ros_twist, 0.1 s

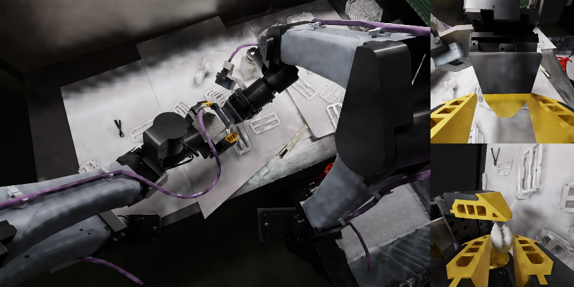R 251 -41 112, -38 74 -55, 44 -38 -81, 28. L 252 -38 112, 57 -73 -37, -81 -56 -16, 72. Camera 55 -13 573, 29 -1 -96, -3 -100 0

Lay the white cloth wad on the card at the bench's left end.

right_twist: {linear: {x: 0.000, y: 0.000, z: 0.000}, angular: {x: 0.00, y: 0.00, z: 0.00}}
right_gripper: {position: 0.024}
left_twist: {linear: {x: 0.000, y: 0.000, z: 0.000}, angular: {x: 0.00, y: 0.00, z: 0.00}}
left_gripper: {position: 0.062}
